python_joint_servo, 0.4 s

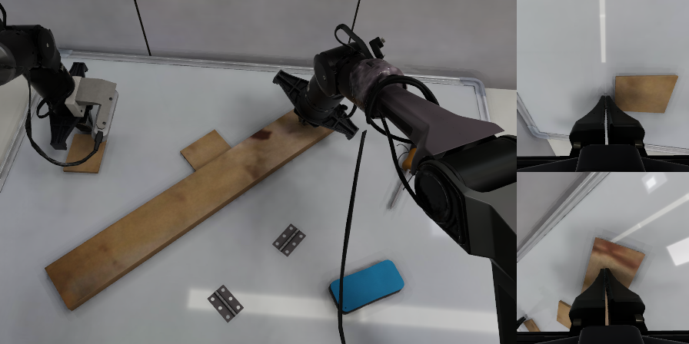R joints 25 137 -108 -3 44 58, 503 -80 42, 32 14 -94, -49 -82 -28, 0. L joints 4 132 -96 -1 52 94, 471 327 26, 10 0 -99, -99 1 -10, 0. Camera 10 -23 704, 49 3 -87, 6 -100 0
right.servo_j([0.440, 2.390, -1.893, -0.050, 0.767, 1.019])
right.gripper.move(0.000)
left.servo_j([0.061, 2.303, -1.673, -0.022, 0.908, 1.636])
left.gripper.move(0.000)

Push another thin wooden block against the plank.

right.servo_j([0.448, 2.415, -1.881, -0.040, 0.773, 1.024])
left.servo_j([0.064, 2.250, -1.573, -0.016, 0.859, 1.590])
